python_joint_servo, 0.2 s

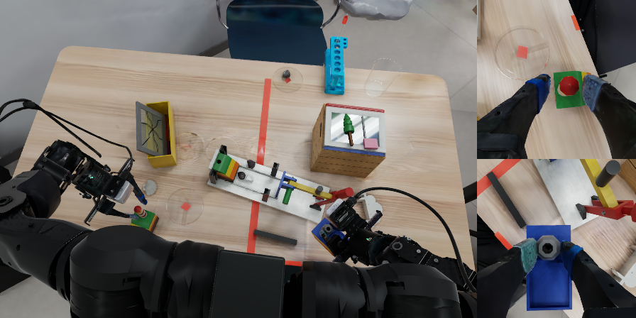R joints -3 79 -57 117 42 -4 -12, 161 -152 116, 36 44 -82, 77 -64 -1, 22. L joints -35 -63 71 52 47 -39 -80, 158 274 101, -25 -66 -71, -94 33 3, 31. Camera -6 22 863, 38 5 -92, 13 -99 0
right.servo_j([-0.061, 1.385, -0.994, 2.043, 0.740, -0.071, -0.216])
right.gripper.move(0.022)
left.servo_j([-0.607, -1.098, 1.240, 0.911, 0.815, -0.679, -1.388])
left.gripper.move(0.031)

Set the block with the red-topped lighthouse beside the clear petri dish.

right.gripper.move(0.000)
left.servo_j([-0.638, -1.115, 1.245, 0.903, 0.843, -0.682, -1.432])
left.gripper.move(0.032)
